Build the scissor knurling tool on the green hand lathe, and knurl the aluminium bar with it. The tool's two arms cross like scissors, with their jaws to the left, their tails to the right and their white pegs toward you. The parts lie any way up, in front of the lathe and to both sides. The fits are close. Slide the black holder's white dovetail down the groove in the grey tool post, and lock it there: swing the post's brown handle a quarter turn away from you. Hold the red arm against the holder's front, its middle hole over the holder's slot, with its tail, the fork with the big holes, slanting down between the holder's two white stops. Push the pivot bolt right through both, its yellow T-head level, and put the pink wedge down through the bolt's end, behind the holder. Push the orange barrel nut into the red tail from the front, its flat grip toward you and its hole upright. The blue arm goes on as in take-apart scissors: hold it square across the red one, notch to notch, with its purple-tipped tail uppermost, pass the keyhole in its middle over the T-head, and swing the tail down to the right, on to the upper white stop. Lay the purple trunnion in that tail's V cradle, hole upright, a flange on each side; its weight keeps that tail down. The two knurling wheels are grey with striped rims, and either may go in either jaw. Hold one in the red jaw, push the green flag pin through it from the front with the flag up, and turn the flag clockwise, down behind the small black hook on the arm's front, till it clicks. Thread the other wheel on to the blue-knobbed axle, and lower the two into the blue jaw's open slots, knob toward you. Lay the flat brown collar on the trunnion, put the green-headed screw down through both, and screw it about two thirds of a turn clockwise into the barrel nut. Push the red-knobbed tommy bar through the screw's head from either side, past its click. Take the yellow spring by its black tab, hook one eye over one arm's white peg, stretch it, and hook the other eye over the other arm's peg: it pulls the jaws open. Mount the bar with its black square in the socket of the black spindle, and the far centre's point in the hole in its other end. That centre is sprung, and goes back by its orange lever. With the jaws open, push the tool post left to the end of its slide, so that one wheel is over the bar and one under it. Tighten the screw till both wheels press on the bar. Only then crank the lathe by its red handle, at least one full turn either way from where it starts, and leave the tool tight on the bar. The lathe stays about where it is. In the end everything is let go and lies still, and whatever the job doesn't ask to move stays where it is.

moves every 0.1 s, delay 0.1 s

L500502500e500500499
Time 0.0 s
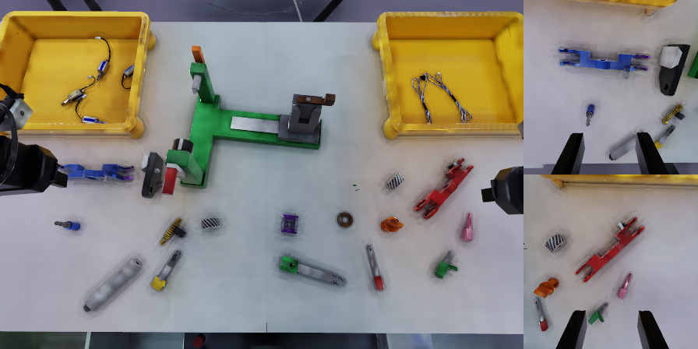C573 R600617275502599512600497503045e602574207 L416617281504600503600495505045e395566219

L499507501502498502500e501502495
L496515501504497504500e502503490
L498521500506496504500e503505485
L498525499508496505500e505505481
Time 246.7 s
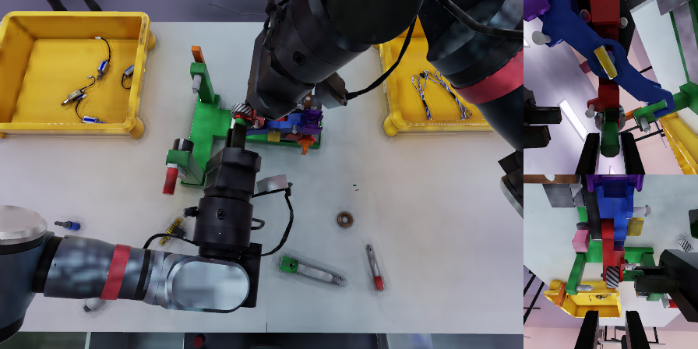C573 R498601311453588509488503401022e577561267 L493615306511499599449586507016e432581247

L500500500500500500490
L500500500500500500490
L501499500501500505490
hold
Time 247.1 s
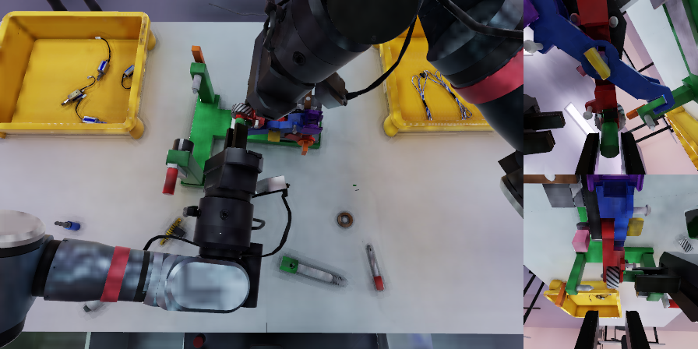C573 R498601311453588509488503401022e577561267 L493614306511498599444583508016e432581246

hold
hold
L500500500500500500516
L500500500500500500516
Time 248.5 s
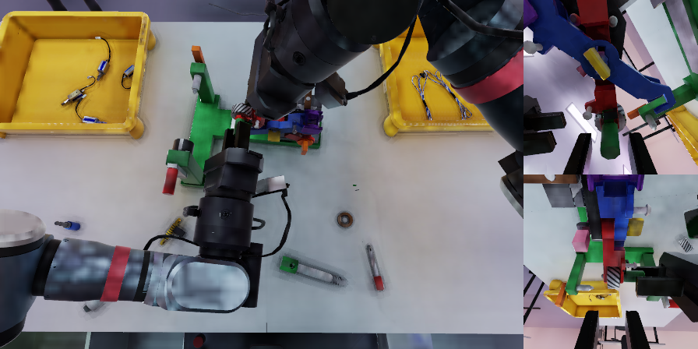C573 R498601311453588509488503401021e577561267 L493614306511498599444583508031e432582245

L498501475e496504489
L500501486e497502494
L500500496
hold
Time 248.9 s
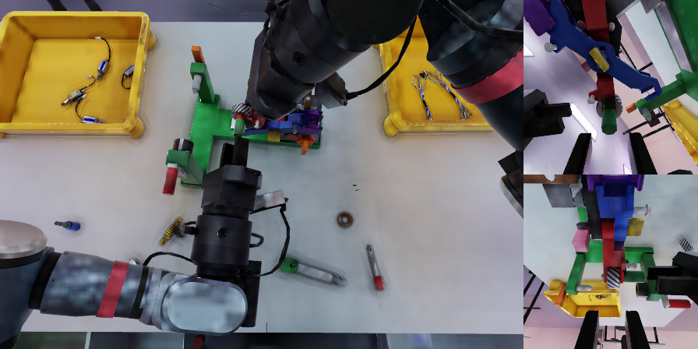C573 R498601311453588509488503401021e577561267 L493615300511498599444582508031e431583243

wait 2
L496500494
L493500490
L490502489
L491502489e490504482
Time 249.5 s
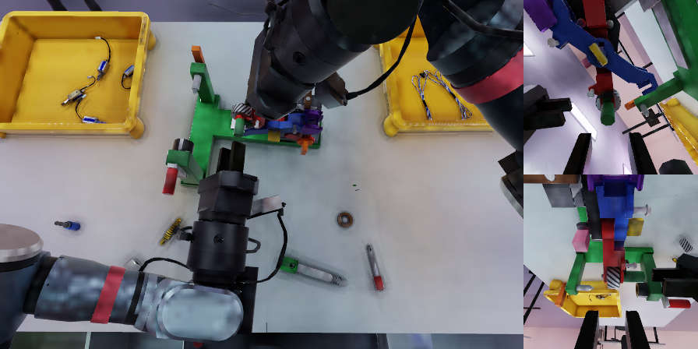C573 R498601311453588509488503401021e577561267 L491615297511498599444583508031e430583242

L493502492e491505481
L491502491
L491500490
L491501488
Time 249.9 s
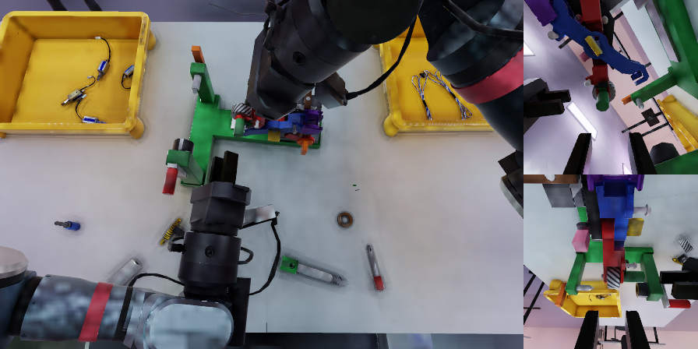C573 R498601311453588509488503401021e577561267 L488615292511498599444583508031e425584235

L491501488e491502483
L491500488e490502481
L490501488
L491500489
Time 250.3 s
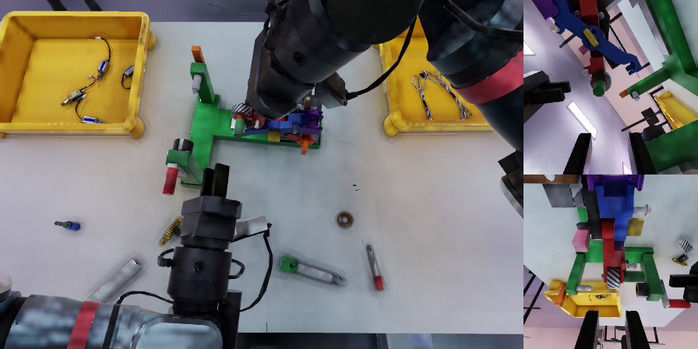C573 R498601311453588509488503401021e577561267 L484615287511498599444583508031e422584230

L491499489
L491500488e491499484
L492500488e491499481
L495489492502503494500
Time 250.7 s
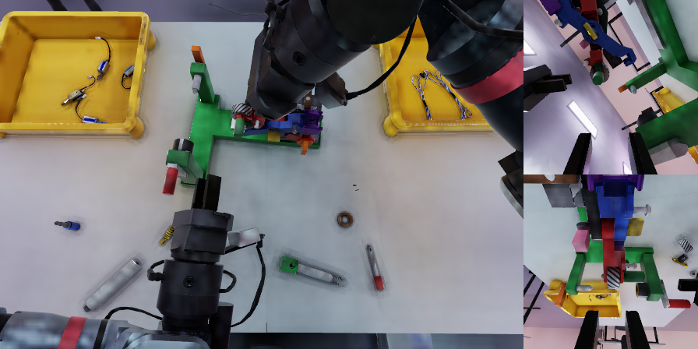C573 R498601311453588509488503401021e577561267 L481615283511498599444583508031e419583227

L501477497506507488500
L502474498507509488500
L502474497507509488500
L496486495504505496500e488494495
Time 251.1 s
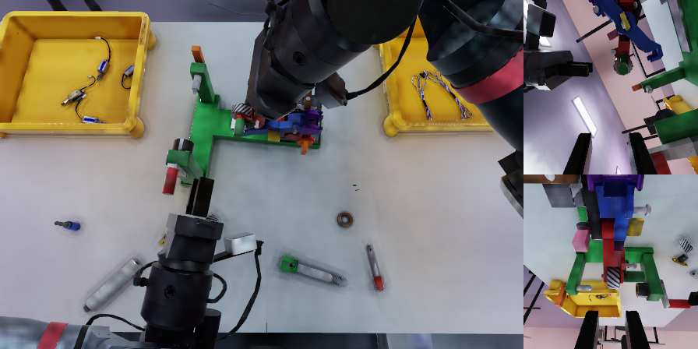C573 R498601311453588509488503401021e577561267 L482606281520488597460589520031e414581226

L490498495502500504500e490496489
L488503494500498506500
L490502496500499506500
L490501496501500505500
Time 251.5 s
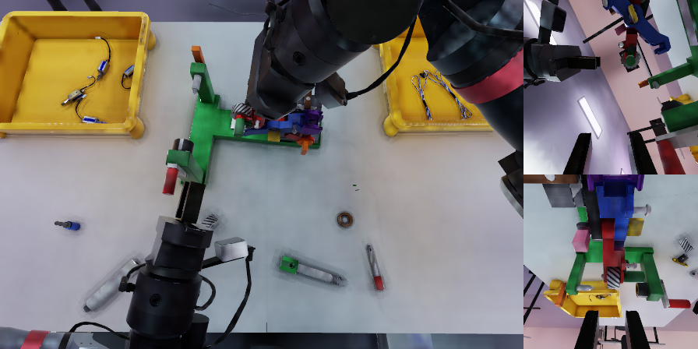C573 R498601311453588509488503401021e577561267 L478604279522486597457587523031e411579224

L491501496501500504500
L493502496500499503500
L494501496500499503500e495498490
L495501496500500504500e495498490
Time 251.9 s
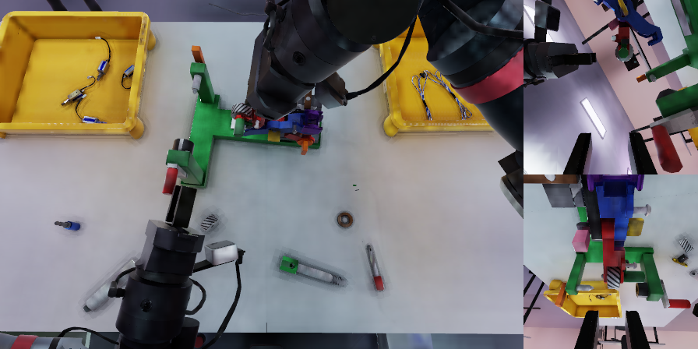C573 R498601311453588509488503401021e577561267 L475605277522486597451584523031e408578223

L494501497500499503500
L495500498501500503500
L495500498
L495501498500500502500
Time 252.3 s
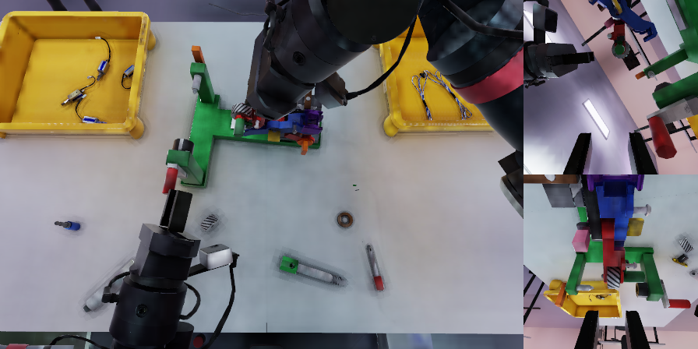C573 R498601311453588509488503401021e577561267 L474605276522486597448582524031e407577221

L496501498500499502500
L496500498500499502500
L497500498
L497500499500500502500
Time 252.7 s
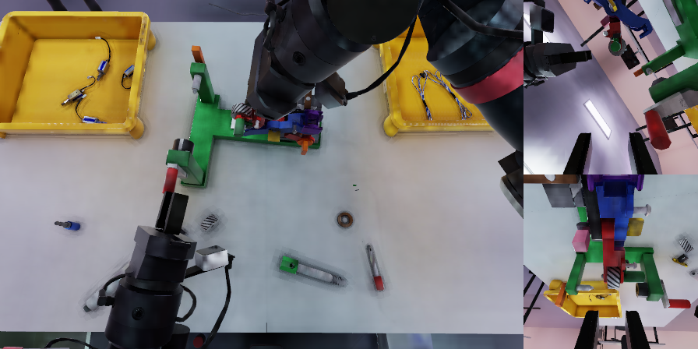C573 R498601311453588509488503401021e577561267 L472605275522487597446581523031e406576220

L497500499e497498492
L497500498e497498492
L497501498500500501500
L498500499
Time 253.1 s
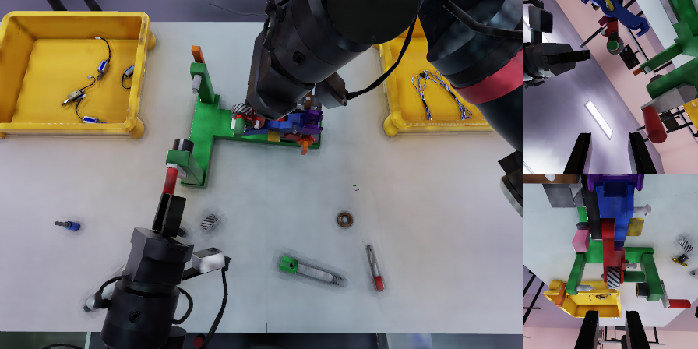C573 R498601311453588509488503401021e577561267 L471606274522487597444580523031e405576218

L497500499500500502500
L497501499
L497500499500500501500
L497500499
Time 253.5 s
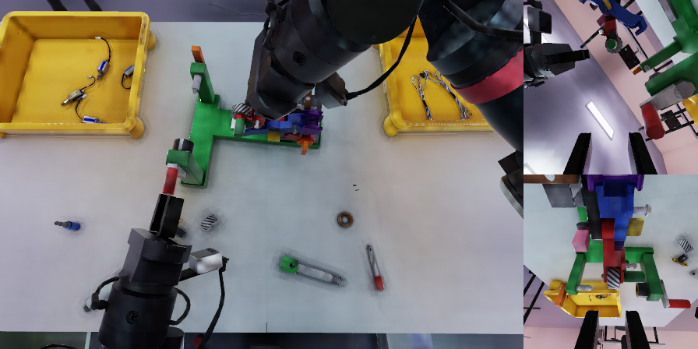C573 R498601311453588509488503401021e577561267 L470606274523487597443578524031e404575218

L497500498500499502500
L498500498
hold
hold
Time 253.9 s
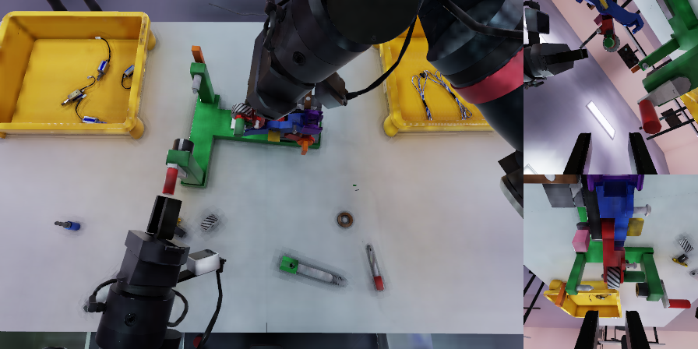C573 R498601311453588509488503401021e577561267 L470606274522488597441577523031e403574218

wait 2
L491499501499499500500e495496501
L470496503496494501500e484486502
L445492505492488502500e472473503
L428487504489485503500e464460504
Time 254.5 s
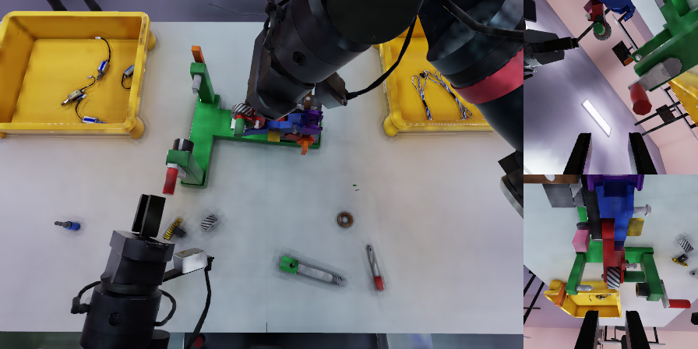C573 R498601311453588509488503401021e577561267 L460604275515492599439578516031e399570218

L421481500488483505500e463450505
L422476497487482507500e467446505
L432475494488483507500e474448505
L449477493491486506500e483457504
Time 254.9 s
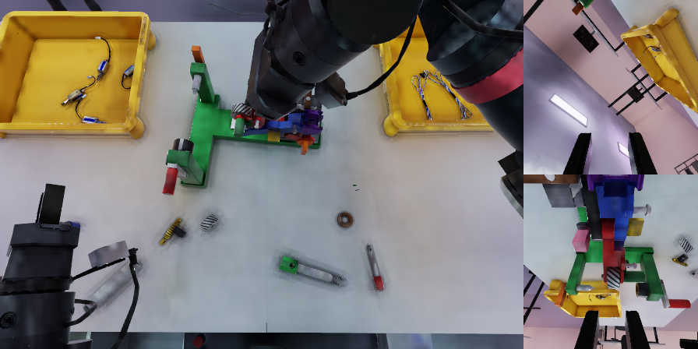C573 R498601311453588509488503401021e577561267 L429596274489510599434573485031e386551220

L470485495494492504500e491473502
L489494498498497502500e497489501
L497500499
hold
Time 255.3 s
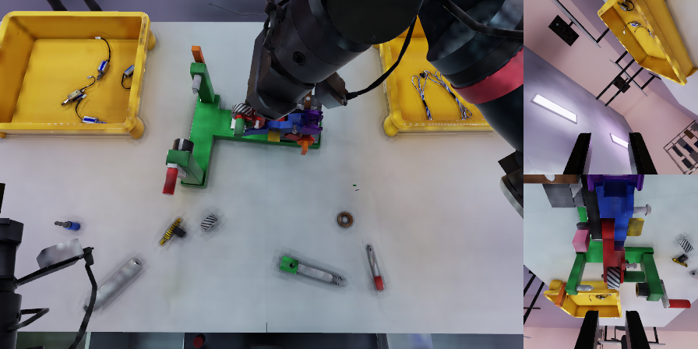C573 R498601311453588509488503401021e577561267 L417591273478516596432569473031e382541221

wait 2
Le500500500
L498504501498499500500e500500501
L496507503497498501500e500500503
L494508506496497501500e500500504
L492511507495496502500e501500505
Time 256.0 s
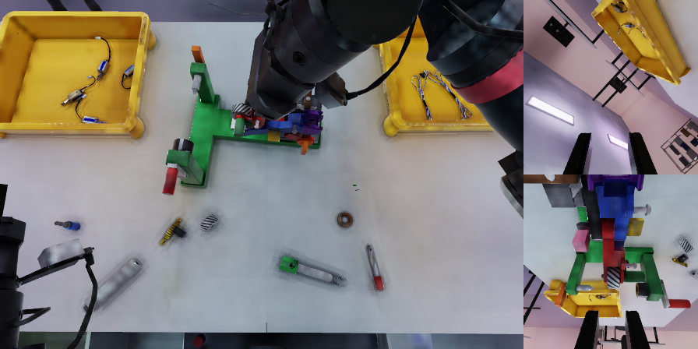C573 R498601311453588509488503401021e577561267 L416594273475520595433567468031e382541222

L491512507494495502500e501500506
L490514508493495502500e501500507
L489516508492494502500e501500508
L488517508491493502500e501500508
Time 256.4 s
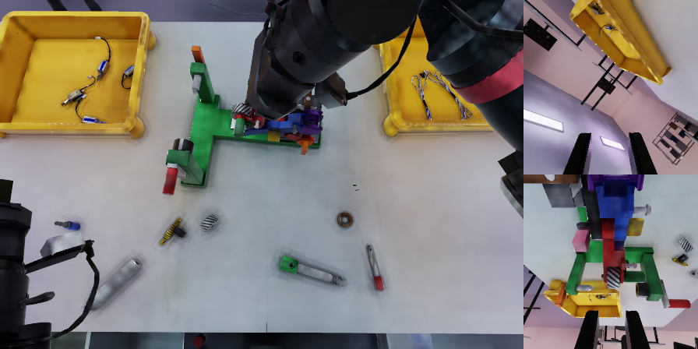C573 R498601311453588509488503401021e577561267 L411600275467529590434561457031e382541224

L488517507490493502500e501500509
L488517506489492501500e502500510
L489518505489492501500e502500510
L491517504489492500500e502500510
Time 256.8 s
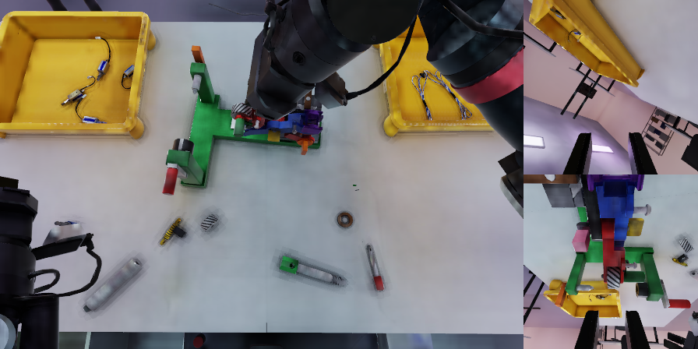C573 R498601311453588509488503401021e577561267 L405609277455544578439549437031e383542228

L492517502488492499500e502499510
L494515501488492499500e502498511
L495514500488492498500e502498511
L498513499488492497500e502498510
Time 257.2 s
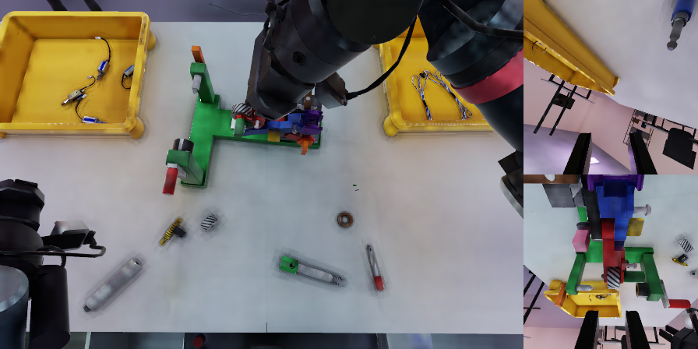C573 R498601311453588509488503401021e577561267 L402616276448557563448538423031e384541232

L500511497488493497500e502498510
L503510496488493496500e502497510
L505509495488493496500e503497510
L507507495489494495500e503498510
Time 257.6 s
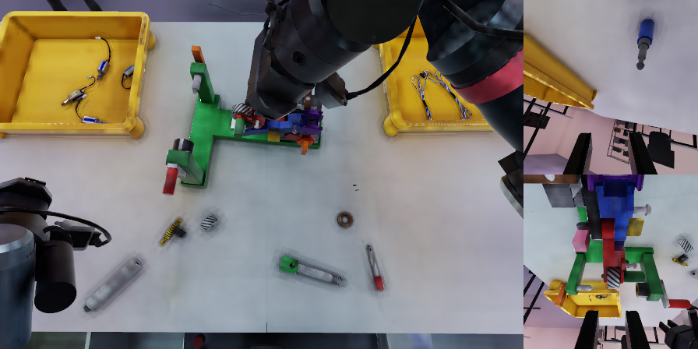C573 R498601311453588509488503401021e577561267 L402622272444572542461521411031e385540236

L509505494490495495500e502497508
L509503494491495495500e502497508
L510502494491495495500e502497508
L510501495492496496500e502498507
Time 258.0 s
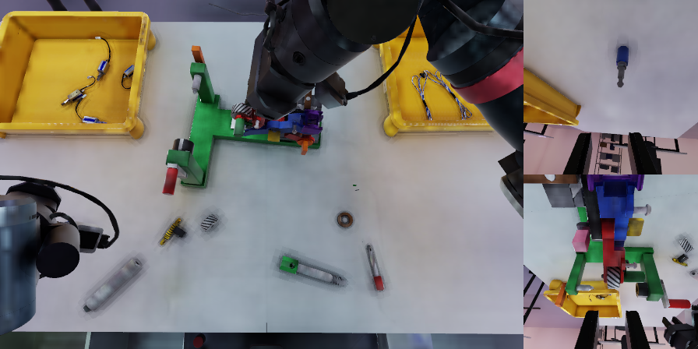C573 R498601311453588509488503401021e577561267 L406624269447580527468511406031e386540239

L509500496493497496500e502498506
L509500496494497496500e501498505
L507499498496498497500e501498504
L506499499497499498500e501498503
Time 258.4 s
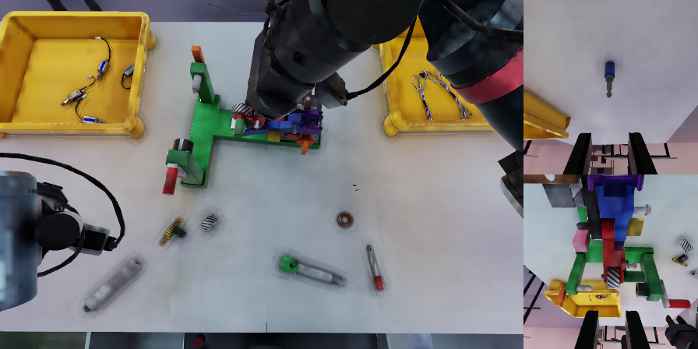C573 R498601311453588509488503401021e577561267 L410624266451586515474501403031e387539242

L504499500e500499502
L502500501e500499500
hold
hold
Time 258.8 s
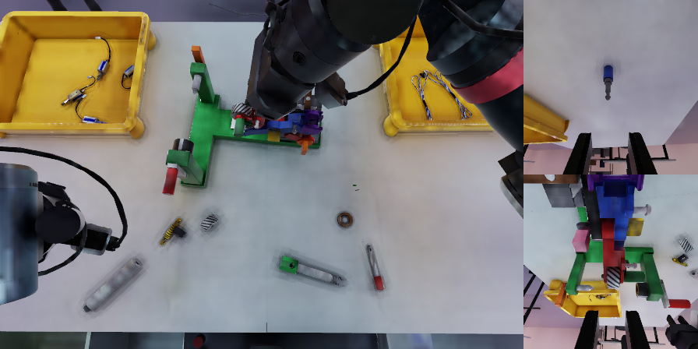C573 R498601311453588509488503401021e577561267 L411624265451586513474500403031e387539242

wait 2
L500510501e501505500
L500529501e505518499
L500534499e506521498
L500519496e503511499
L500504498
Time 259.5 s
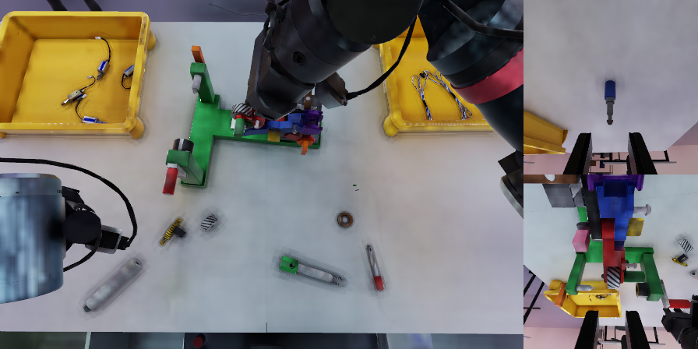C573 R498601311453588509488503401021e577561267 L411633266451586514474501403031e389544242

hold
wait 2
L498504501500500499493
L496507502500500499493
L493507502
